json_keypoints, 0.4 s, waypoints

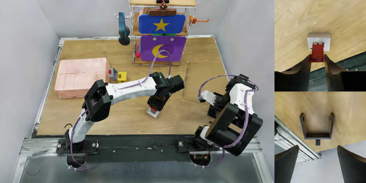R 129 -438 74, 0 0 -100, 90 -44 0, 82. L 177 -96 79, 21 -6 -98, -59 -81 -7, 26. Camera -167 -19 861, 49 2 -87, -1 -100 -2
{"right": {"points": [128.6, -438.3, 194.1, 83.2, -415.4, 74.1, 174.2, -460.6, 74.1]}, "left": {"points": [152.0, -88.6, 196.0, 163.7, -114.6, 77.2, 190.5, -77.8, 80.5]}}

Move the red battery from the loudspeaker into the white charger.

{"right": {"points": [128.4, -438.4, 194.0, 83.0, -415.6, 74.1, 174.0, -460.7, 74.0]}, "left": {"points": [147.5, -88.5, 196.3, 166.8, -104.5, 78.5, 178.5, -88.4, 80.0]}}
